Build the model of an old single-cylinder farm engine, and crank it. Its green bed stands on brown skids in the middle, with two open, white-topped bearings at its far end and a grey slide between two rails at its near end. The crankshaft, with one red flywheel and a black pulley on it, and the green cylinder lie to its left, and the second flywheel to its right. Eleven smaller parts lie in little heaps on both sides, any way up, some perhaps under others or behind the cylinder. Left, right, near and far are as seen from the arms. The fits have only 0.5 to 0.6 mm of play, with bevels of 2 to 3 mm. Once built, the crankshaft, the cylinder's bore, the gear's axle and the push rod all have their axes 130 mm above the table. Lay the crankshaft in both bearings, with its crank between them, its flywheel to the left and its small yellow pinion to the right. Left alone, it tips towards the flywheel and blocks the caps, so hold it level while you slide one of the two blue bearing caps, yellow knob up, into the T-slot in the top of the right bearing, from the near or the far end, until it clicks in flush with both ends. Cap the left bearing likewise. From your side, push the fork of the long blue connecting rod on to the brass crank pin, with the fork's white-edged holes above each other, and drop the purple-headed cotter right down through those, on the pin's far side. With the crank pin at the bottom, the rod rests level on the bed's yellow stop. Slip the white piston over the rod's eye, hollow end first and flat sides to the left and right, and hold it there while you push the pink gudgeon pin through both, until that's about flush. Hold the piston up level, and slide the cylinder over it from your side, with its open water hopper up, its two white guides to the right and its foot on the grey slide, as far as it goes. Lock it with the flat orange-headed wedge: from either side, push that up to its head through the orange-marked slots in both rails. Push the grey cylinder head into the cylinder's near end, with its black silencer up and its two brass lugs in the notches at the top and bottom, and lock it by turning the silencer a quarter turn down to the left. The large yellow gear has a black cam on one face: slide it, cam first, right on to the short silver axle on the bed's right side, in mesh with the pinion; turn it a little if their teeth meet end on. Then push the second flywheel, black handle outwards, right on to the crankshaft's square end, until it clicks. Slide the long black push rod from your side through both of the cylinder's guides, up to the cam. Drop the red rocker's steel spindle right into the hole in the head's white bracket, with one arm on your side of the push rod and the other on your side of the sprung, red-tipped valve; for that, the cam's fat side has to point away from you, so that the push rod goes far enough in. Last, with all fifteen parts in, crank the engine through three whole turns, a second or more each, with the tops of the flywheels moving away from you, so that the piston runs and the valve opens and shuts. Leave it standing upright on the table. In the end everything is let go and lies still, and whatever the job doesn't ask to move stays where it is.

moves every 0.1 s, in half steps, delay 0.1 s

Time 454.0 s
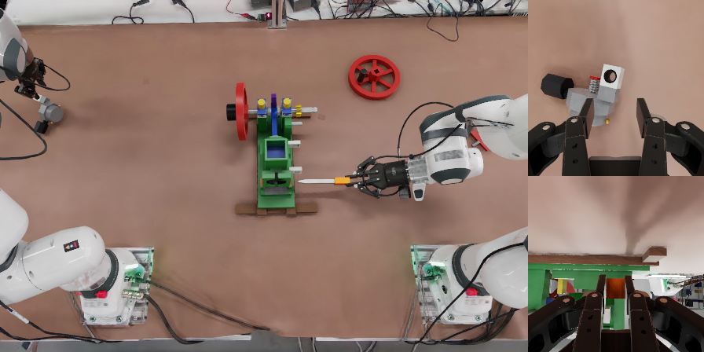C571 R559744329411546500501502400020e624599294 L296737411471596502519503598046e354615313

R490514500 L477508519504502504500
R490512500 L479506519
R492510502 L482506518
R496506502 L482508518
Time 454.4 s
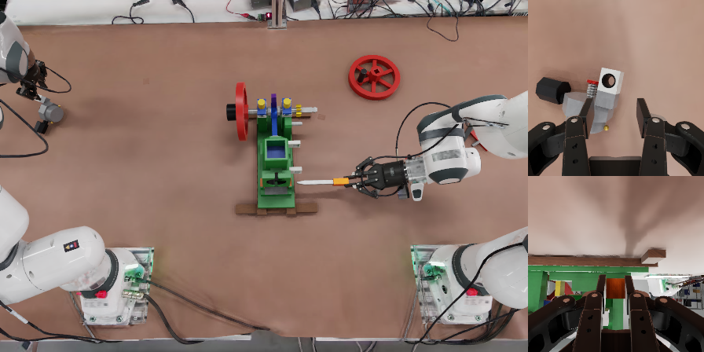C571 R557745329412547498502501400020e623600295 L295739411471596502519503598046e353616314

L482510518
L482504518
R502496502 L482500518
R502496502 L484494518
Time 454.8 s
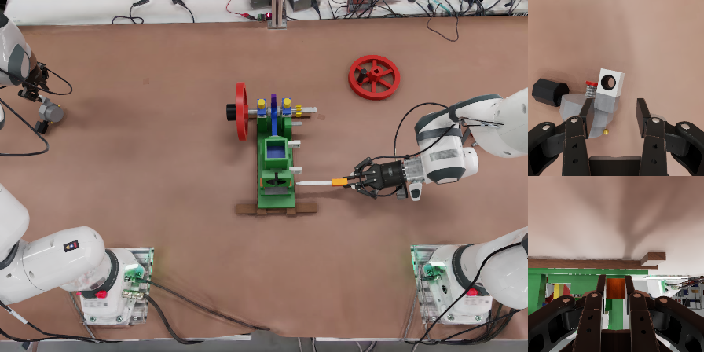C571 R557746329412547498503501400020e622601296 L295741411471596502520504598046e353617315

R502496502 L484490518504500504500
R502496502 L486490518504500504500
R502496502 L486490518
R502496502 L486490518e490504500
R502496502 L486492516e490504500
L488492516
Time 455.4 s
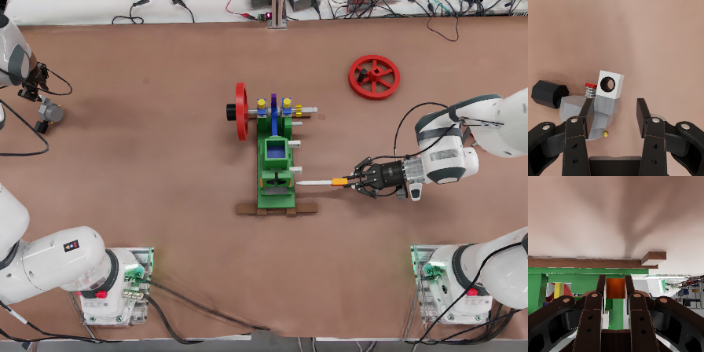C571 R557746329411547498502501400020e622601296 L294741412470595503521504598046e353618315

L490492516506498502500
L492492518506496502500
L494492518506496502500
L494492518506496502500
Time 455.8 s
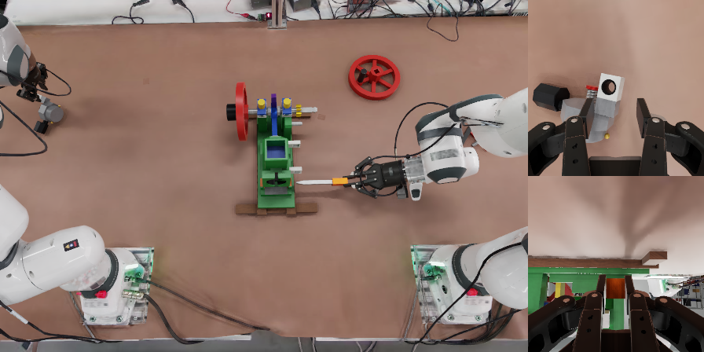C571 R557746329411546498502501400020e622601296 L293741412470595503521504598046e352618315

L494492518506496502500
L494492518506496502500
L494492518506496502500
L494494516
L494498510
L496500506
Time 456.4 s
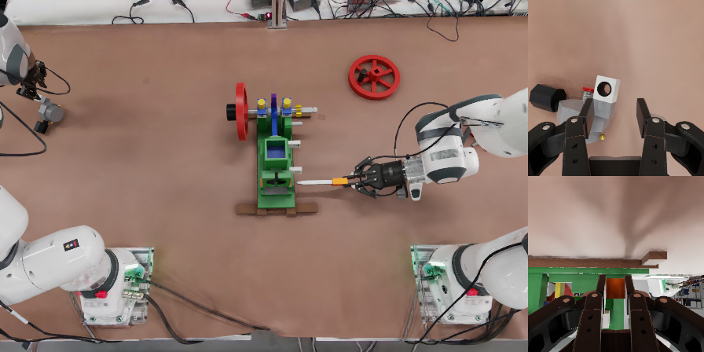C571 R557746329411546498502501400020e622601296 L293740413469595504519502598046e352618315

L498502504
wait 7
R496498500
R490498498
R484498500
R478498499
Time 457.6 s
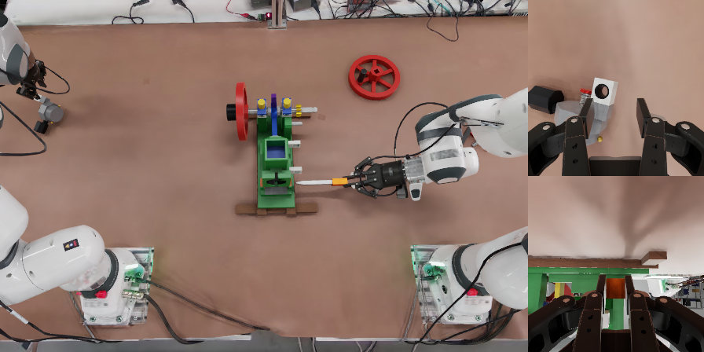C571 R557746329411546498503501400020e622601296 L293740414469595505519501598046e352618315

R470498501
R466500503
R470500503
R474504503
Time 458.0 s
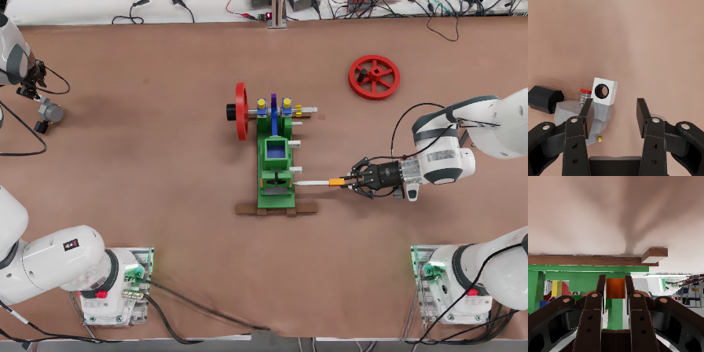C571 R554745328411546498503502400020e621601295 L293740414469595505519501598046e352618315

R476504505
R474504505
R468504505
R462504503
R460504503
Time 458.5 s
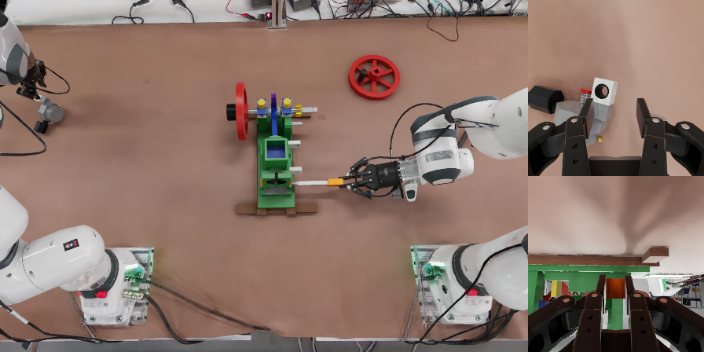C571 R554746328411546499502502400020e621601295 L293740414469595505519501598046e352618315

R460502503
R460500503
R460498501
R460498501
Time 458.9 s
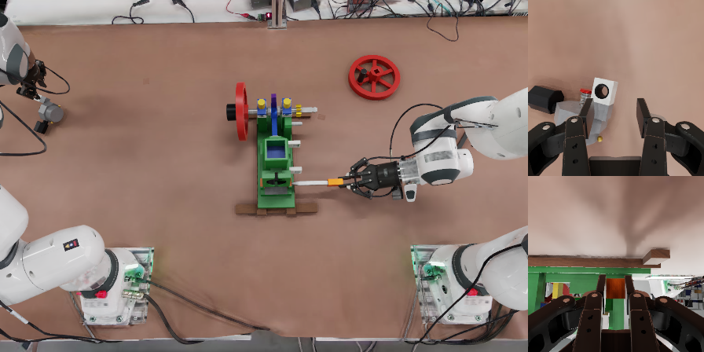C571 R554746329412547500501501400020e621601295 L293740414469595505519501598046e352618315

R460498501
R460498501
R460498501
R460498501
R460498501
R460498501
R460498501
R460498501
R460498501
R500500500500500500490
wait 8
R506500500500502498490
R512500500500502494490
R518500500500504492490
R518500500500504492490
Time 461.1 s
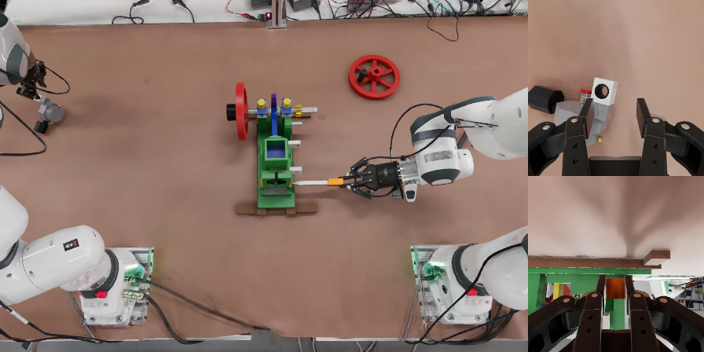C571 R554746329412548500501502400020e621601295 L293740414469595505519501598046e352618315

R514496498500504494490
R510496498
R506496498
R506498498
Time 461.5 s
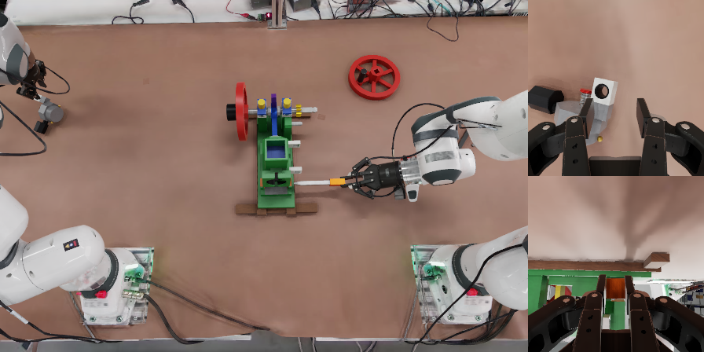C571 R555746329413549501501502400020e622600294 L293740414469595505519501598046e352618315

R504498500
R504498500
R504498500
R504498500
R504498500
R504498500
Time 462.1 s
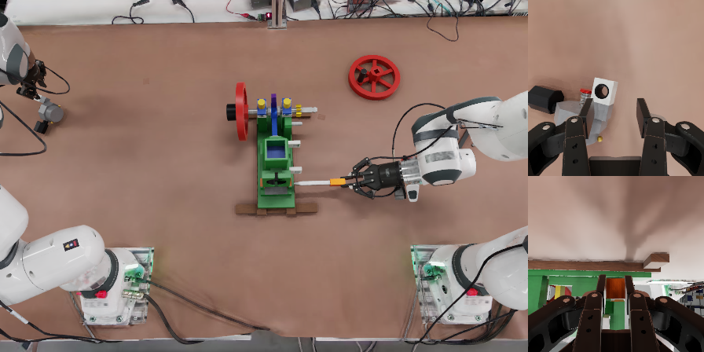C571 R556746329413550501500503400020e622600293 L293740414469595505519501598046e352618315

hold
hold
hold
hold
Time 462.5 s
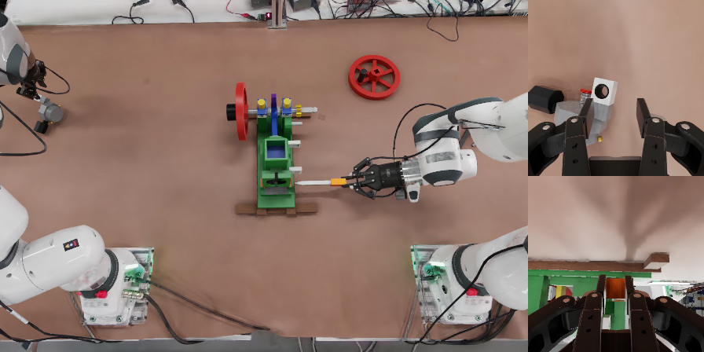C571 R556746329414550501500503400020e622599293 L293740414469595505519501598046e352618315

hold
R494498500
R490498500496502500490
R484498500
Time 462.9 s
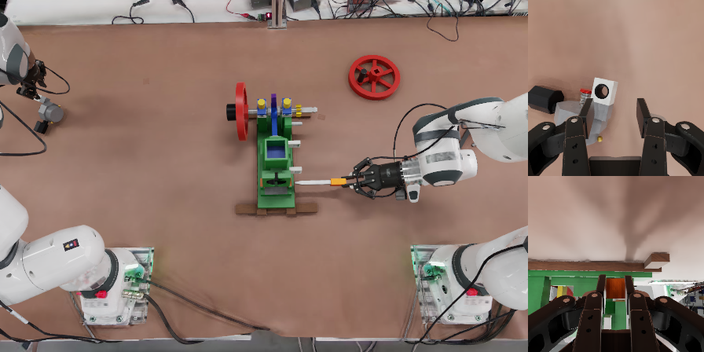C571 R556746329414550502499502400020e622599293 L293740414469595505519501598046e352618315

R480500499
R476500501
R474502501
R478502503
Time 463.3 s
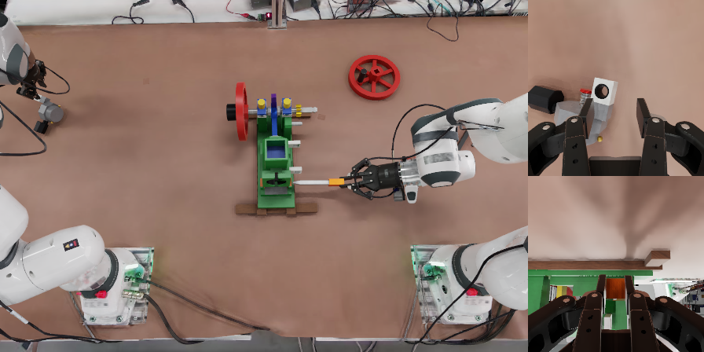C571 R554746328413550502498501400020e622599292 L293740414469595505519501598046e352618315

R476502505
R474504505
R476502505
R472502505
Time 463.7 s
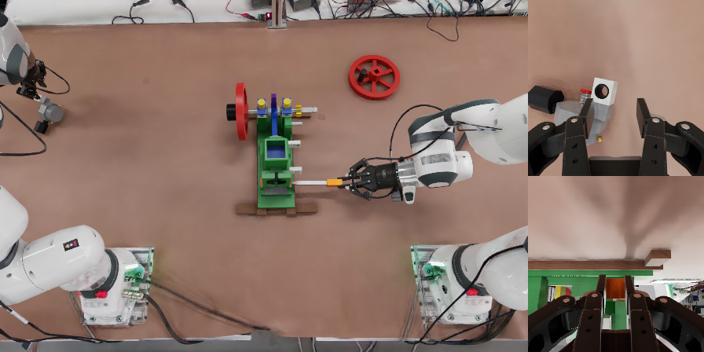C571 R552746328414550502498501400020e621599292 L293740414469595505519501598046e352618315

R470502505
R472502507
R476504507
R482504508
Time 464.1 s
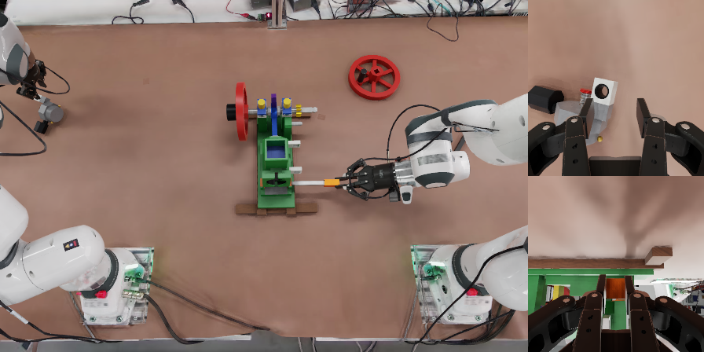C571 R550745328414551502498501400020e621599292 L293740414469595505519501598046e352618315

R484504508
R486506508
R486506508
R486506508
R486506506
R486506506
R486506506
R488506506
R488506506
R490506506
R490506506
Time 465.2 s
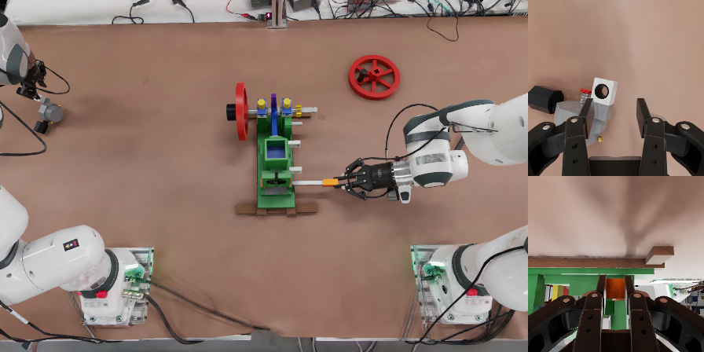C571 R550745328414551502498501400020e620599291 L293740414469595505519501598046e352618315

R492506506
R492506506
R492506506
R492506506
R492506506
R492508504
R494508504
R498510502
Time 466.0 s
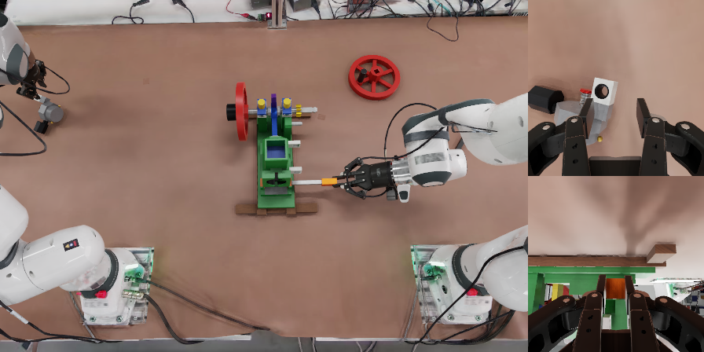C571 R548745329414550502499501400020e620599291 L293740414469595505519501598046e352618315

R502510500
R502510500
R504510500
R496510500500500504490
R490508500500500506490
R482508500500500506490
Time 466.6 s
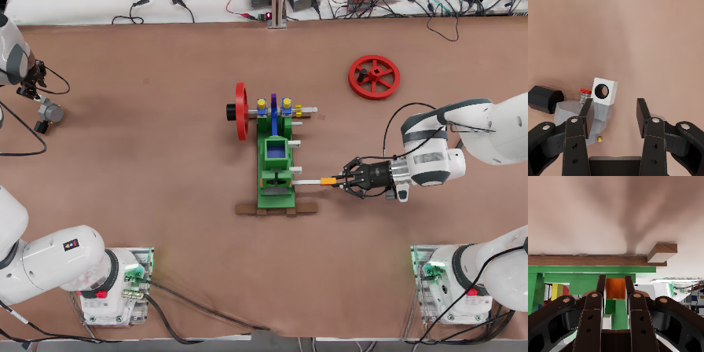C571 R548745329413550502499501400020e619600292 L293740414469595505519501598046e352618315

R476508499
R470508501
R466506501
R460508501
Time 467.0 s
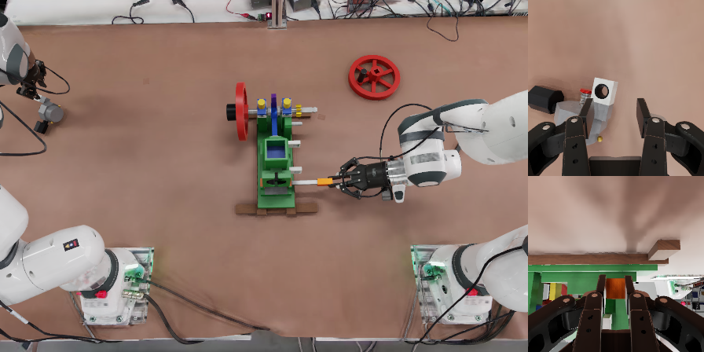C571 R544745329413548502498500400021e618600293 L293740414469595505519501598046e352618315

R454508499
R440508498
R428508500
R424506500
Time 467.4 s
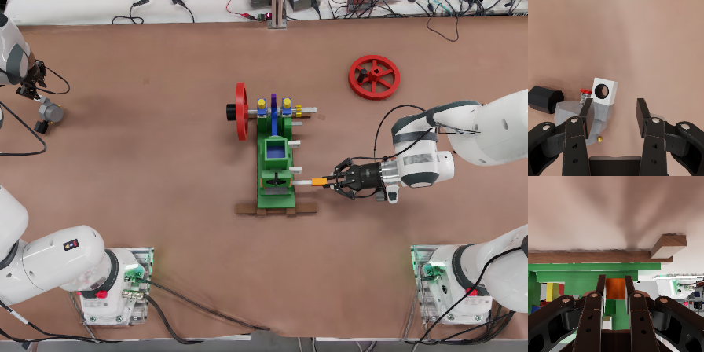C571 R539745328413548502497500400021e615601293 L293740414469595505519501598046e352618315

R428506500
R444504501
R454504501
R464504501
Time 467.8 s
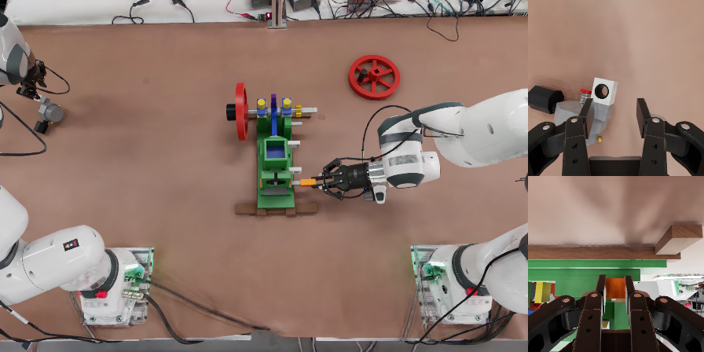C571 R530745328412548502498501400021e612603294 L293740414469595505519501598046e352618315

R470504501
R472504501
R472504501
R476502499
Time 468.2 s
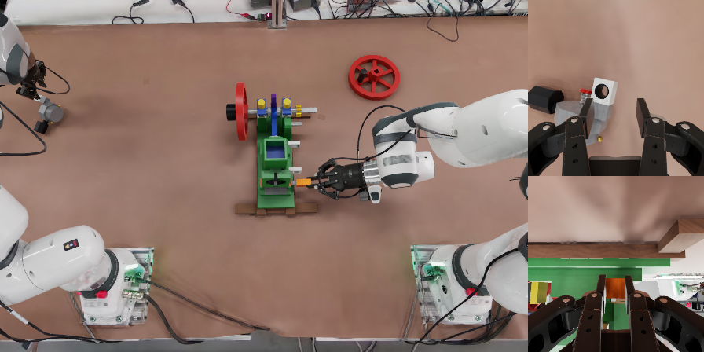C571 R527745328412548502498501400021e611603294 L293740414469595505519501598046e352618315

R476504499
R476504501
R476504501
R482504502
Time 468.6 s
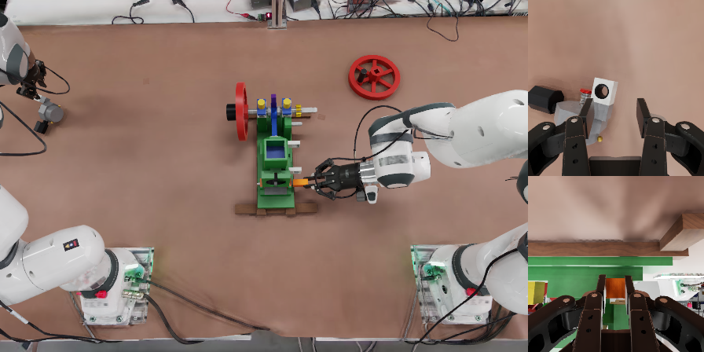C571 R525745328412548502498500400021e610604294 L293740414469595505519501598046e352618315

R486504502
R488504502
R490504502
R490504502
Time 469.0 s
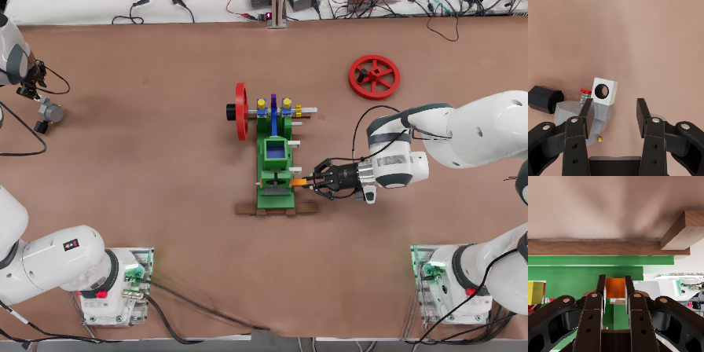C571 R524745328412548502498500400021e609604294 L293740414469595505519501598046e352618315

R492504502
R494502502
R494502502
R494502502
R494502502
R494502502
R494502502
R494502502
R494502502
R494502502
R494502502500500500514
R494502502500500500513
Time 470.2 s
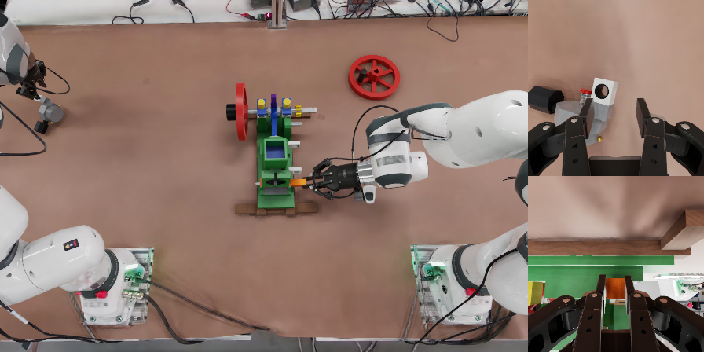C571 R524745328412548502498500400020e609604294 L293740414469595505519501598046e352618315

R494502502500500500513
R496504500500500500506
R510512498
R518516496
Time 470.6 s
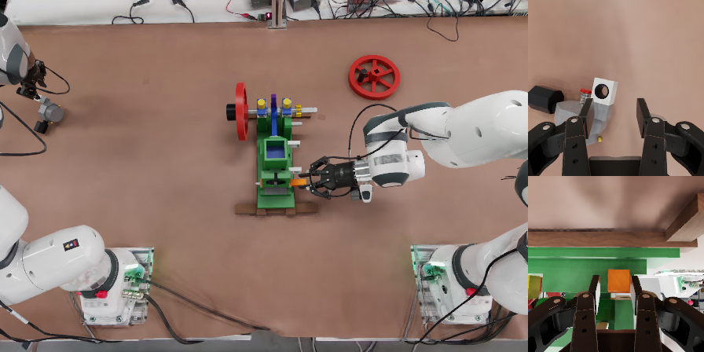C571 R521744329412547502499501400033e609604294 L293740414469595505519501598046e352618315

R518516496
R518514498
R518512498
R518512498
R518512498
R520510499
R522508499498502496500
R522508499
R520506499
